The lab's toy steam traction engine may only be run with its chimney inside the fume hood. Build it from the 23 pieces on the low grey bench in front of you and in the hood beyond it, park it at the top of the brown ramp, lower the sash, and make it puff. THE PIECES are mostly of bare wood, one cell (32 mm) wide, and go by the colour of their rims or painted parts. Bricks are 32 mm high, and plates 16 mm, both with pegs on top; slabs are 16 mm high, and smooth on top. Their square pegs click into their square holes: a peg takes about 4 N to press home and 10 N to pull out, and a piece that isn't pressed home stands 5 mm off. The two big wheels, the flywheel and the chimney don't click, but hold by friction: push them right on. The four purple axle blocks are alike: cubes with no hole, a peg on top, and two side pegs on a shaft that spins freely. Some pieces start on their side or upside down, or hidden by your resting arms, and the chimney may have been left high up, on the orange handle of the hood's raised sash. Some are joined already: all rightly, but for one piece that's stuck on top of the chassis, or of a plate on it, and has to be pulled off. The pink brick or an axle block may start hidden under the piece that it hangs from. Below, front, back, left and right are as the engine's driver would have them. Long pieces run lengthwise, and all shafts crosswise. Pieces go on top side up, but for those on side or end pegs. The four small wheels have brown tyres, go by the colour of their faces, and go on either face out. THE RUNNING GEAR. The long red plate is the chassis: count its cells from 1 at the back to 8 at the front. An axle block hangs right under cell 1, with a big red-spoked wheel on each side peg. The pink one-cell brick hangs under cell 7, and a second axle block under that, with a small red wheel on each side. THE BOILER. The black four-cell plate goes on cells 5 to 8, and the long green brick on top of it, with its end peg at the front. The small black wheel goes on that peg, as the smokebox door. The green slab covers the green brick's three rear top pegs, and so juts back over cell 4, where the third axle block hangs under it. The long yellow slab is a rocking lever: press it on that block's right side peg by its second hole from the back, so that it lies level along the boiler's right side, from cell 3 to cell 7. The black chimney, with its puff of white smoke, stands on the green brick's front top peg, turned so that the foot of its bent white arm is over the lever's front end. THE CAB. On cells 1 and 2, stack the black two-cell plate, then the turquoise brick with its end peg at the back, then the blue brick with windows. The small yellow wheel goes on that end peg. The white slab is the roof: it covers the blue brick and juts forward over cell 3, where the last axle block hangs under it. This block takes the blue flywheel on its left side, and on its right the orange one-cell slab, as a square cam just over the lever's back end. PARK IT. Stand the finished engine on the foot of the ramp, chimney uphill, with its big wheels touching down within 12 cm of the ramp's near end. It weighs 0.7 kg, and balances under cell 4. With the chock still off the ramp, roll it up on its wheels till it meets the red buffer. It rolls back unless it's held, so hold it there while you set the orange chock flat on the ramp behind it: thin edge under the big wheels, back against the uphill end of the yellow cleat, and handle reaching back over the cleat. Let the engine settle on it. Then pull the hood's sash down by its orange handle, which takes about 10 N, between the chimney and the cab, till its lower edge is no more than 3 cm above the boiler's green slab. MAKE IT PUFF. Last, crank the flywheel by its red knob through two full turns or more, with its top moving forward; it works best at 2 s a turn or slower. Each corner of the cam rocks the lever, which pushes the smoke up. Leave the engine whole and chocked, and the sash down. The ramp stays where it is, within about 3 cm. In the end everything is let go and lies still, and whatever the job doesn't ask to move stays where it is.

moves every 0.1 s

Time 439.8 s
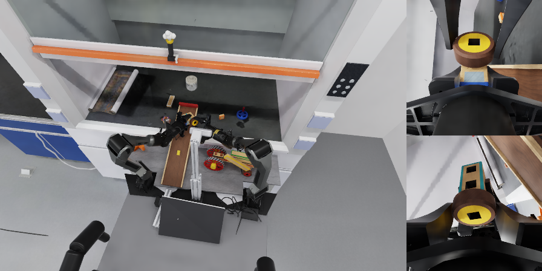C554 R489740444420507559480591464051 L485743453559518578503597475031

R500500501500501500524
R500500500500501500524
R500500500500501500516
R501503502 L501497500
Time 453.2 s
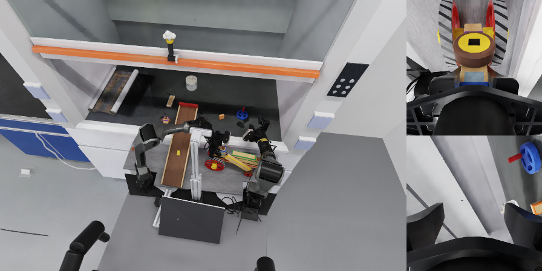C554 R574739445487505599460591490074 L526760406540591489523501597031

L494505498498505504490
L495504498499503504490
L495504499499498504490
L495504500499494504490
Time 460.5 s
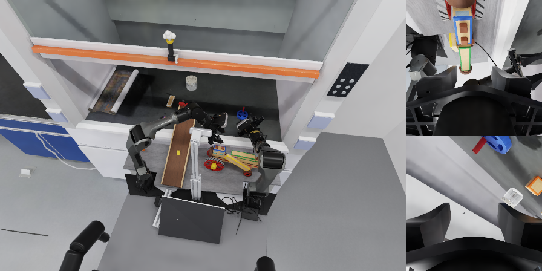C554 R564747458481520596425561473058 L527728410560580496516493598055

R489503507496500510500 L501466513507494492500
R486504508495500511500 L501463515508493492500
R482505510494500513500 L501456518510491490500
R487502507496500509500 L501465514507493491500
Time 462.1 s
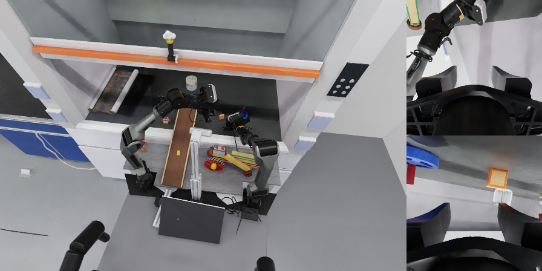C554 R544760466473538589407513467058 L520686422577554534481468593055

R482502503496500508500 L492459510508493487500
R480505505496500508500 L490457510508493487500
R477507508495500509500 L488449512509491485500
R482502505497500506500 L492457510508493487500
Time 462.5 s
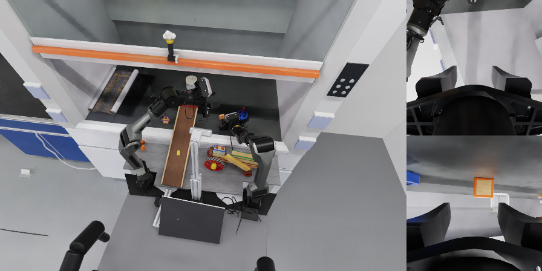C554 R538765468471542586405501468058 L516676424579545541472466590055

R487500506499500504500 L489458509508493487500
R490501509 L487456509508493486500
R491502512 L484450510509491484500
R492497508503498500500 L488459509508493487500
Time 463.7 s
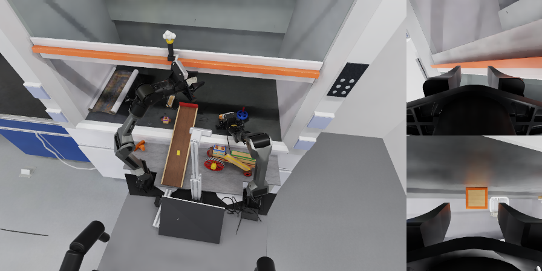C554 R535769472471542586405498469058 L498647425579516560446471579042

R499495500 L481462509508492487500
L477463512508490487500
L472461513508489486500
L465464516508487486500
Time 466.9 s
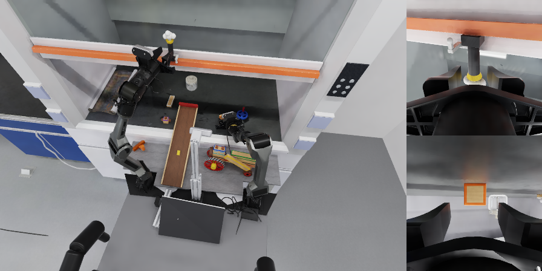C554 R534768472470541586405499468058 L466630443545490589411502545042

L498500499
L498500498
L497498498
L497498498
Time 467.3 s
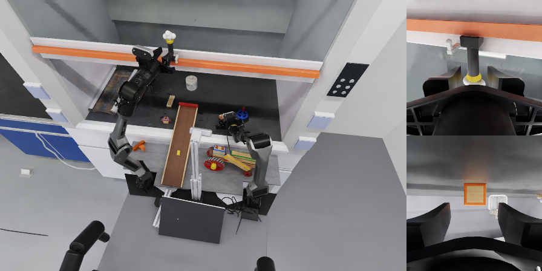C554 R534768472470541586405499468058 L466630443544490589410501544042

L498499498
L498499498
hold
hold
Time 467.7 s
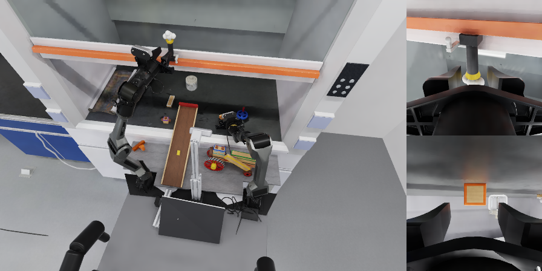C554 R534768472470541586405499468058 L465629442544490589410502544042

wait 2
R499505505 L503499506
R498511509 L506498511
R496513513 L509498515
R495514513499499500500 L513500517
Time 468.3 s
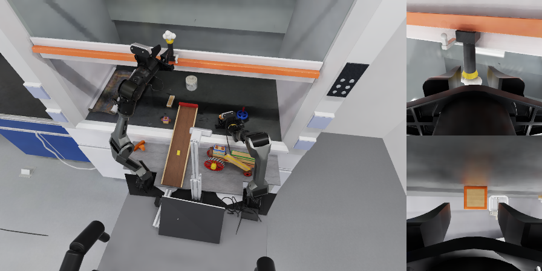C554 R534769475470541586405499468058 L465628445543489589410503544042

R496510510 L513502513
R496508508 L511501511
R497508507 L509500509
R497508507 L508499509
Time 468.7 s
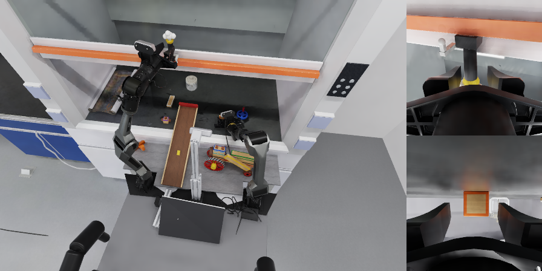C554 R533771477470541586405499468058 L468628448543490590410503544042

R497506505 L507500507
R497506505 L506500507
R497506505 L507499507
R497506504 L506499505501501500488
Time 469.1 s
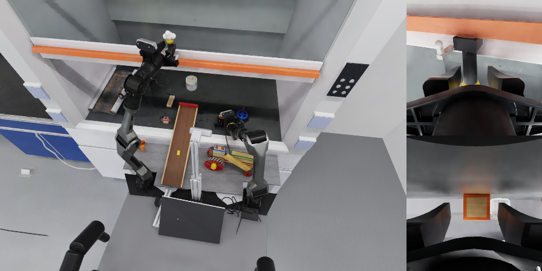C554 R532772479470541586405499468058 L469628451543490590410503544039

R497505503 L505500504501501500488
R498505502499499500460 L504500503501501500487
R498505501499499500460 L504499502501501500492
R498505500499499500473 L503500501
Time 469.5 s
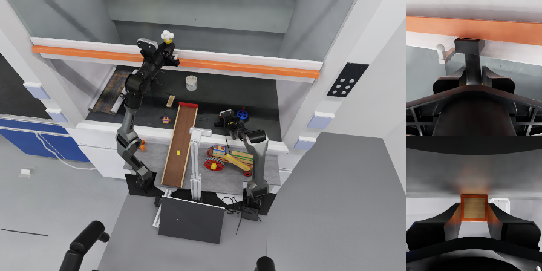C554 R532772480470541586405499468030 L469628451543489589410502544024

R499505500499500500486 L503500500
R499504500499500500486 L504500501
R499504500499499500486 L503500500
R499504500 L503500500500501500484
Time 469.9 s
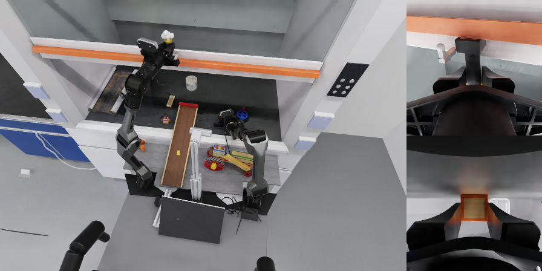C554 R532772480470541586405499467030 L469628451544489589410502544023

R499504499 L502500501500501501484
R501504499 L502500501500500501485
R501504499 L501500501500500500485
R501503499 L500501501499500500486
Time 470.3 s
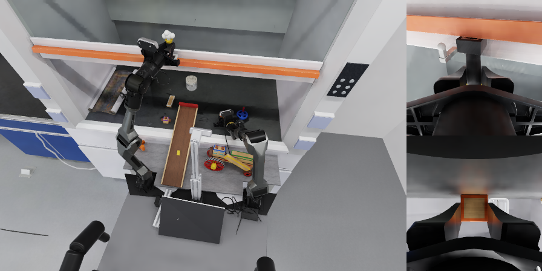C554 R531772480469540586406499467030 L470628451544489589411502545022

R501503499
R501503499
R501503499
R501503499
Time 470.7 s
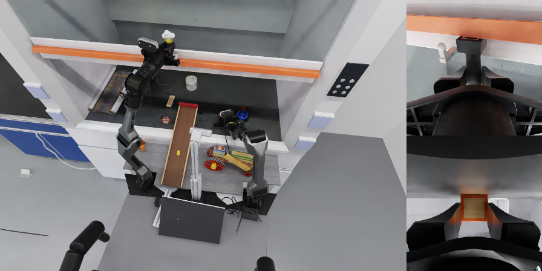C554 R531772480469540586406499467030 L470628451544489589411503545022

R501503499
R501503499
R501502499
R501502499
R501502499
R501502499
R501502499
R501502499
R501502499
R501502500
hold
R501490500 L497498493
R501477500500501501490 L493495485
R509466501500504503490 L488494477
R515454503501506505490 L484495471
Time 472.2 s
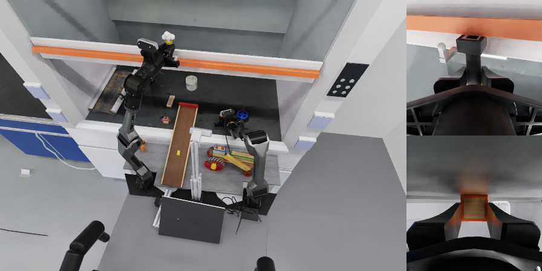C554 R533771478471545584405496469030 L470628448545491589411501545022

R515450506504506505490 L482495473
R518444507506508507490 L480497474
R521442505506509508490 L480499476
R525440504506511509490 L480500476
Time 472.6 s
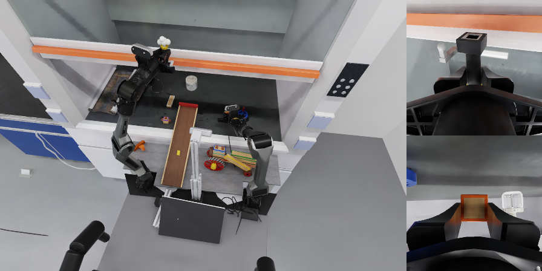C554 R540761478477546586403492478030 L466628440546491588411501546022

R518450505506508508490 L484499484
R518451503506508509490 L502502489500503496490
R521449501506509510490 L521506492499508495490
R525443499507511511490 L536509491498512494490
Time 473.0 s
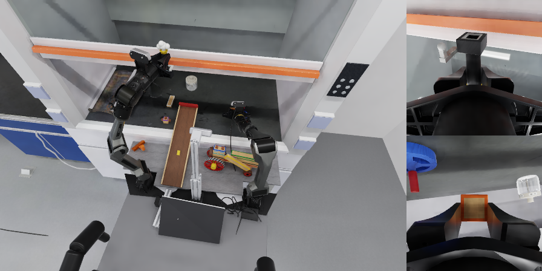C554 R547753478482545588402483489030 L468630436549491587413504550022

R517450500507508508490 L528504493500509495490
R517451498507507508490 L527505489499510494490
R520450495506508509490 L529506486499512494490
R524446492506510511490 L534508483498514493490
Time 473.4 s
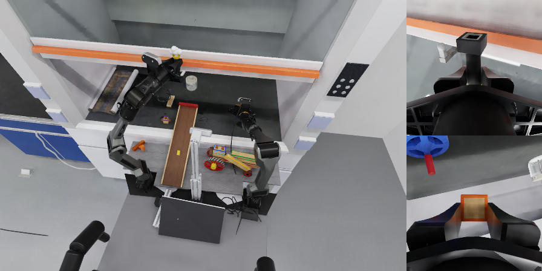C554 R554744476488544589404473500030 L480634434559492580420509560022

R517453495507507508490 L523504487499510494490
R515454493507506508490 L522505485499510494490
R517453490507507509490 L524506482498511494490
R521448487507509511490 L529509479498513494490
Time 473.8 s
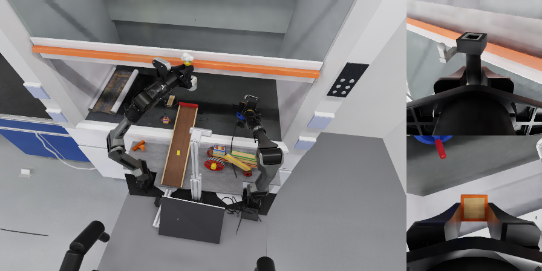C554 R560735472493542590406466508030 L491639430568493573429515568022

R515454492507507509490 L520504484499509495490
R514456489507506509490 L521503485501509495490
R515455485506507510490 L524503484502510496490
R518451481506508512490 L532507482503511496490
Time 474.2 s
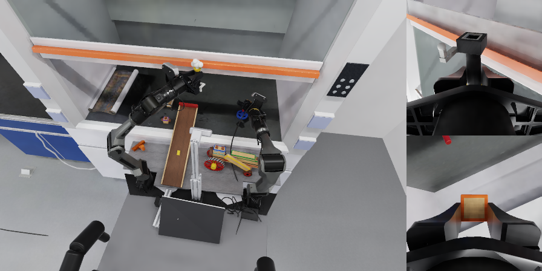C554 R566727467496541591412456517030 L500643425575491565437518575022

R513458487506506509490 L523504486502508497490
R512459485507506509490 L526505488504508498490
R512459481507506510490 L530505489506508499490
R515455477507507511490 L535505487508509499490
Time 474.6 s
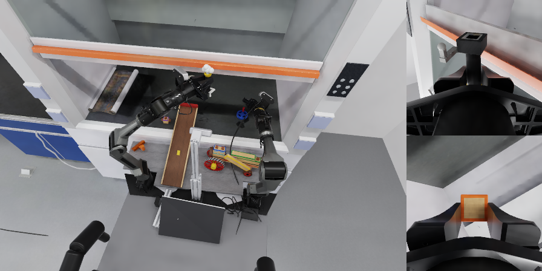C554 R570718461500540592418447523030 L511646422581489557445516582022

R510461484506505508490 L526503490506507499490
R510462483506505507490 L525505489506507499490
R513462480506505507490 L526505487507508498490
R516459475506506507490 L531506485508510498490
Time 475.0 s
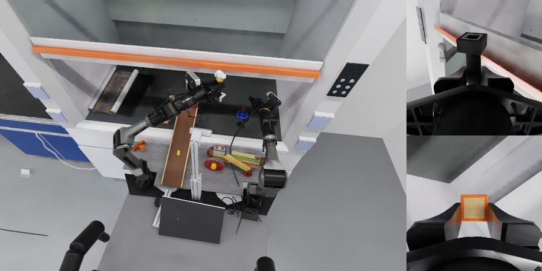C554 R575710454503539592426439528030 L523651420586487549452511587022

R510464482506504505490 L521503488506507498490
R511465482505504502490 L520504488506507498490
R515466480505505500490 L520506486506508498490
R519463476504506499490 L525507483507510497490
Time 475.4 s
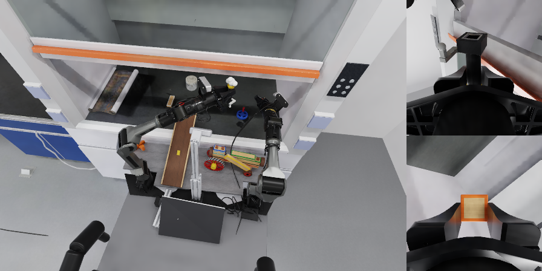C554 R580703446508538592430436532030 L534657417590485540460506591022

R514469484504504499490 L516503487505508497490
R514470483504504497490 L515505486505508497490
R516470480503505495490 L515506484505509497490
R518466475503505493490 L519509481505511497490
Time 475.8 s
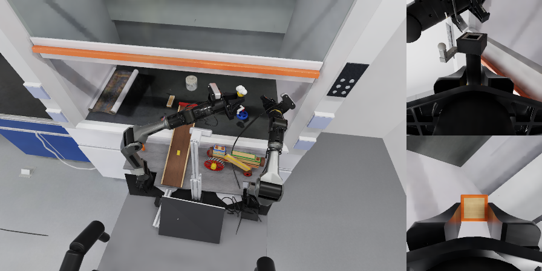C554 R585696439514538592431437536030 L544664413594484530470501595022

R513471482503503494490 L511503485504508497490
R512473481502504493490 L510505485503509497490
R513474478501505493490 L510506483502510496490
R515471472501506493490 L513509480502512495490
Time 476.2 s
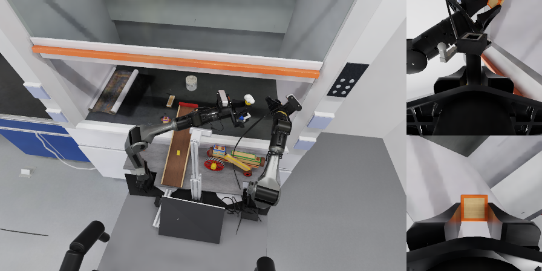C554 R590690430521537590431441541030 L553672409597484518481496598022

R512475480502504494490 L507503485502509496490
R509478482501503494490 L507503486501509495490
R508480483500503494490 L508503485500510494490
R508479480500504494490 L512506482500513494490
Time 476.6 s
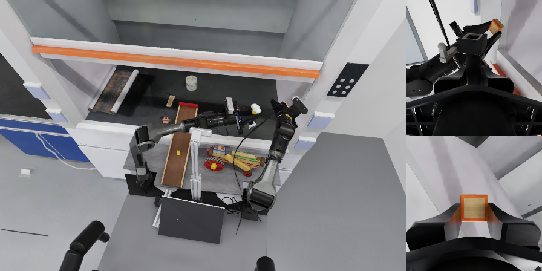C554 R593685422528537588431444546030 L561682405598483506493494600022

R505482486501503495490 L505499486500509494490
R503486495502501496490 L505499489499510495490
R503490502502500497490 L507499489499512494490
R503491505502499497490 L512502488498514494490
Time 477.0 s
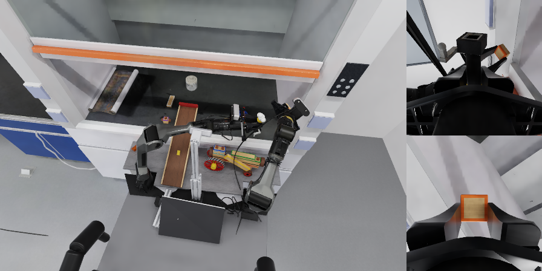C554 R594683418531537588431445548030 L568692402598483493506493600022

R503491506501499497490 L505493490498510494490
R502491507501499497490 L503492492497510495490
R501491507502499498490 L503492492497512495490
R500494507 L505496493496514495490
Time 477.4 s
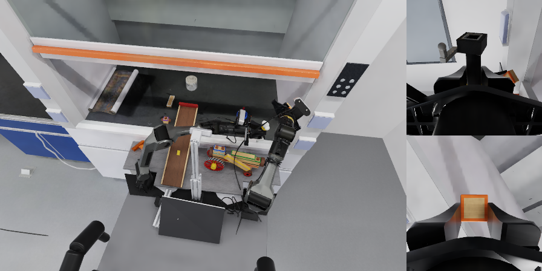C554 R594681417532535588430446547030 L575703400596485478521494598022

R501496506 L504502493496514497490
R501497505 L502503494495514498490
R502498504 L501501494495513498490
R501500503 L498499495494512498490
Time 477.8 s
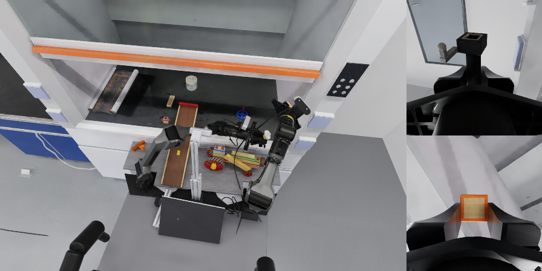C554 R594680418532534589430446546031 L579719397591490461539498592022

L497499495494511499490
L496490498494508498490
L495487498495506497490
L495484499495504496490
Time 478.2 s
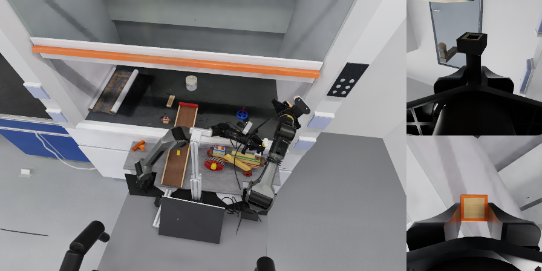C554 R594680419532534589429446546031 L579732395586494449552504585022

L495476500495501495490
L495474501495499495490
L496472501496498494490
L496471502496497493490
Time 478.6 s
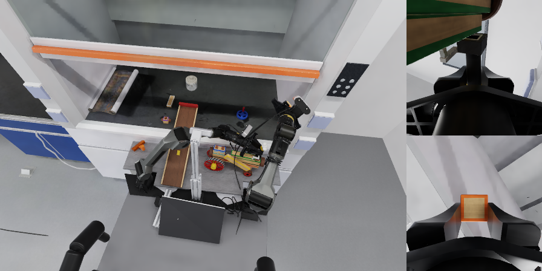C554 R594680419532534589429446546031 L578738393583495444556506583022

L497472503496496493490
L498471503496495493490
L498469504496495493490
L499471504496495494490
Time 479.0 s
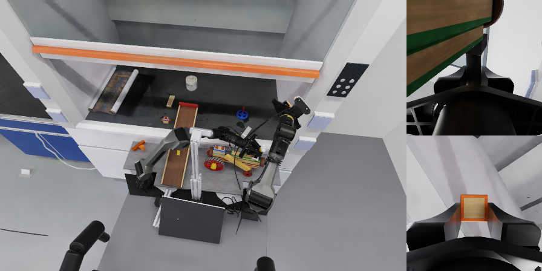C554 R594680419532534589429446546031 L577739393582493444557505582022

L499474504496495495490
L500477504496495496490
L500480504496494496490
L500480505497494497490
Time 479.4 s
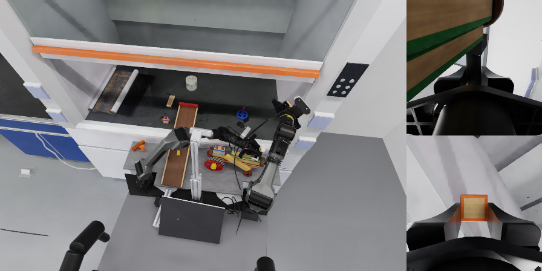C554 R594680419532534589429446546031 L577739393582491444556505582022

L500480505497494497490
L501480505497495498490
L501480505497495498490
L501480505497495498490
